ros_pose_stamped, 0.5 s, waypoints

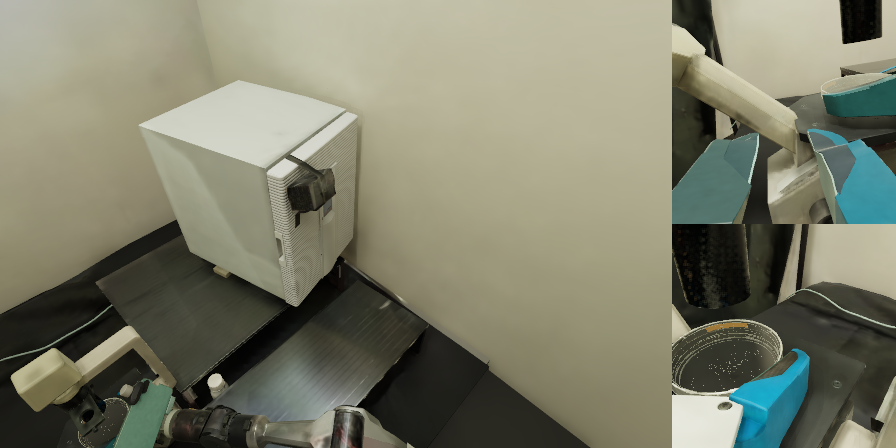R 615 120 205, 84 50 -23, 52 -85 5, 113. L 509 233 210, 100 -9 3, -8 -98 -15, 43. Camera 34 5 1041, 50 -56 -66, -76 -65 -1
right_pose: {position: {x: 0.6151, y: 0.1196, z: 0.2050}, orientation: {x: -0.751, y: -0.227, z: -0.602, w: 0.148}}
right_gripper: {position: 0.1128}
left_pose: {position: {x: 0.5085, y: 0.2331, z: 0.2099}, orientation: {x: -0.690, y: 0.084, z: -0.718, w: 0.023}}
left_gripper: {position: 0.0428}

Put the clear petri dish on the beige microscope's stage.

right_pose: {position: {x: 0.6150, y: 0.1202, z: 0.1945}, orientation: {x: -0.753, y: -0.228, z: -0.599, w: 0.147}}
right_gripper: {position: 0.0730}
left_pose: {position: {x: 0.5085, y: 0.2331, z: 0.2100}, orientation: {x: -0.690, y: 0.084, z: -0.718, w: 0.023}}
left_gripper: {position: 0.0423}
